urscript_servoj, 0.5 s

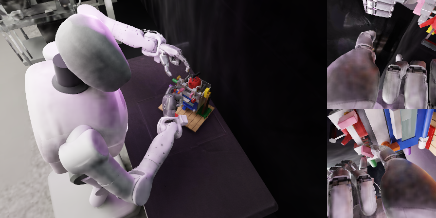R joints 29 -22 44 86 137 -40 -26, 472 49 201, 90 44 -4, 16 -41 -90, 20, tips -48 -80 194, -46 -108 194, -27 -77 96, -7 -80 91, 11 -88 81. L joints 96 -59 -13 96 -60 -9 26, 469 78 309, -8 -84 -54, 93 -25 26, 68, tips -57 57 196, -57 137 197, -27 77 97, -6 80 92, 12 87 83. Camera 120 -559 1063, 22 52 -83, 92 -40 -1
servoj([0.5076, -0.3912, 0.7615, 1.5048, 2.3968, -0.6971, -0.4558]) # right
rq_move(202) # right
set_thumb([-0.048, -0.080, 0.194]) # right
set_index([-0.046, -0.108, 0.194]) # right
set_middle([-0.027, -0.077, 0.096]) # right
set_ring([-0.007, -0.080, 0.091]) # right
set_little([0.011, -0.088, 0.081]) # right
servoj([1.6732, -1.0254, -0.2275, 1.6769, -1.0477, -0.1596, 0.4491]) # left
rq_move(76) # left
set_thumb([-0.057, 0.057, 0.196]) # left
set_index([-0.057, 0.137, 0.197]) # left
set_middle([-0.027, 0.077, 0.097]) # left
set_ring([-0.006, 0.080, 0.092]) # left
set_little([0.012, 0.087, 0.083]) # left

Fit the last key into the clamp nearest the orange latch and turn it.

servoj([0.4685, -0.3206, 0.8476, 1.4901, 2.3620, -0.7197, -0.3836]) # right
rq_move(205) # right
set_middle([-0.027, -0.077, 0.097]) # right
rq_move(70) # left
